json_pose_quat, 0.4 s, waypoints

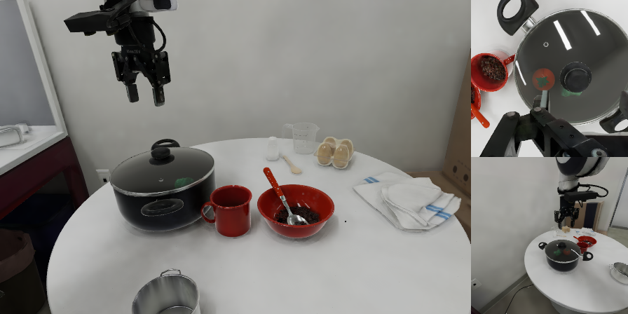R 578 123 280, -2 1 -100, 5 100 1, 70. Camera 133 -361 429, 77 48 -42, 50 -86 -6
{"arm": {"position": [0.578, 0.123, 0.280], "rotation": [0.009, -0.027, -1.000, -0.004], "gripper": 0.070}}

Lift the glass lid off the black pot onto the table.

{"arm": {"position": [0.603, 0.135, 0.181], "rotation": [-0.001, -0.031, -1.000, 0.000]}}
